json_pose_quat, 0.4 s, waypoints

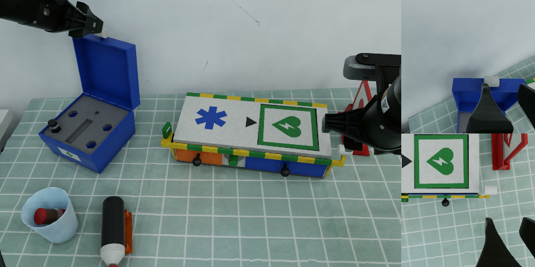R 327 -200 166, 38 -7 -92, -18 -98 0, 33. L 552 238 252, 68 -35 -64, -47 -89 -1, 39. Camera 10 22 557, 66 3 -75, 0 -100 -4
{"right": {"position": [0.327, -0.200, 0.166], "rotation": [0.019, 0.977, -0.086, 0.195], "gripper": 0.033}, "left": {"position": [0.552, 0.238, 0.252], "rotation": [0.096, 0.879, -0.220, 0.413], "gripper": 0.039}}

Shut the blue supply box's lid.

{"right": {"position": [0.328, -0.200, 0.167], "rotation": [0.018, 0.977, -0.087, 0.196], "gripper": 0.034}, "left": {"position": [0.555, 0.242, 0.247], "rotation": [0.099, 0.881, -0.216, 0.408], "gripper": 0.040}}
